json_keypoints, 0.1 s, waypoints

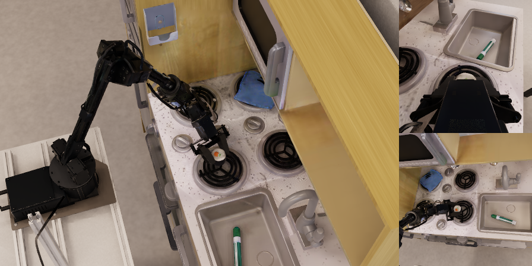R 325 -26 60, 22 -78 -59, -96 -28 1, 32. Camera 66 -673 1204, 17 52 -83, 94 -33 -1
{"arm": {"points": [298.2, 67.2, 129.8, 349.9, -19.0, 59.3, 300.2, -33.5, 59.7]}}

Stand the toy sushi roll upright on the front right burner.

{"arm": {"points": [299.0, 64.8, 130.6, 335.7, -26.9, 61.7, 316.4, -32.4, 61.7]}}
